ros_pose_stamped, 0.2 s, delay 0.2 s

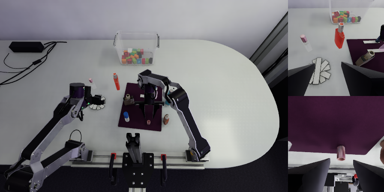R 213 -54 53, -70 0 -71, -1 -100 0, 42. L 283 238 172, 70 -11 -70, -17 -99 -2, 50. Camera -135 -35 884, 50 1 -86, 0 -100 -1
right_pose: {position: {x: 0.2127, y: -0.0543, z: 0.0530}, orientation: {x: -0.924, y: 0.003, z: 0.381, w: 0.001}}
right_gripper: {position: 0.0423}
left_pose: {position: {x: 0.2830, y: 0.2384, z: 0.1724}, orientation: {x: 0.920, y: -0.082, z: 0.383, w: 0.025}}
left_gripper: {position: 0.0499}

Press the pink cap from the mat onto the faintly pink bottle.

right_pose: {position: {x: 0.1971, y: -0.0541, z: 0.0289}, orientation: {x: -0.924, y: 0.003, z: 0.382, w: 0.001}}
right_gripper: {position: 0.0434}
left_pose: {position: {x: 0.2830, y: 0.2382, z: 0.1723}, orientation: {x: 0.920, y: -0.082, z: 0.383, w: 0.025}}
left_gripper: {position: 0.0503}
